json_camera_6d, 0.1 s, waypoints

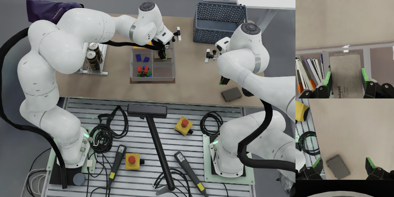R 363 -110 1096, -1 41 91, 17 -90 41, 84. L 91 -247 1233, 27 40 88, 2 91 -42, 59. Camera 1082, 1 -41 -91
{"right": {"position": [0.363, -0.110, 1.096], "rotation": [-0.985, -0.158, 0.061, 0.170, -0.897, 0.408], "gripper": 0.084}, "left": {"position": [0.091, -0.247, 1.233], "rotation": [0.961, -0.131, -0.242, 0.018, 0.908, -0.419], "gripper": 0.059}}

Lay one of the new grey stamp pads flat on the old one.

{"right": {"position": [0.364, -0.109, 1.096], "rotation": [-0.986, -0.157, 0.060, 0.168, -0.897, 0.408], "gripper": 0.083}, "left": {"position": [0.091, -0.246, 1.233], "rotation": [0.962, -0.126, -0.242, 0.014, 0.908, -0.420], "gripper": 0.048}}
